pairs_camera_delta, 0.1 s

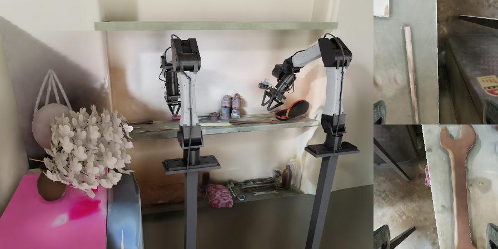R 403 -94 1470, -59 78 22, -10 -34 94, 80. L -61 -62 1372, 4 94 35, 21 34 -92, 80. Camera 531, 1 -94 -35

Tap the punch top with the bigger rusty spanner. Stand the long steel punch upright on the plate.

R: position x=+0 y=-3 z=+0 rotation rx=+0.8 ry=+0.2 rz=-0.3 grip=+1 | L: position x=-1 y=-1 z=+0 rotation rx=+0.3 ry=-0.2 rz=+0.0 grip=-1
